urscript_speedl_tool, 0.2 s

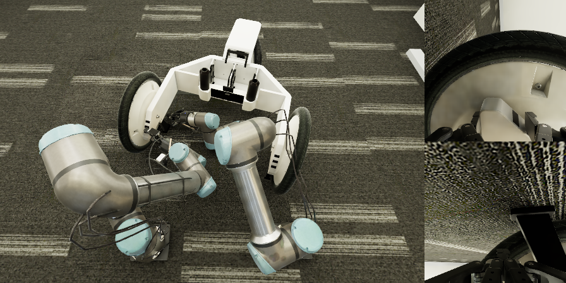R -237 1003 748, -81 42 41, -45 -1 -89, 1. L -298 888 558, -81 12 58, -9 -99 7, 60. Camera 1076, 1 86 50, 100 -1 0

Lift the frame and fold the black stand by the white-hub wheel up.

speedl(in_tool([0.000, 0.000, 0.000, 0.00, 0.00, 0.00]), a=5) # right
rq_move(254) # right
speedl(in_tool([0.001, 0.003, 0.000, 0.00, -0.02, 0.00]), a=5) # left
rq_move(197) # left
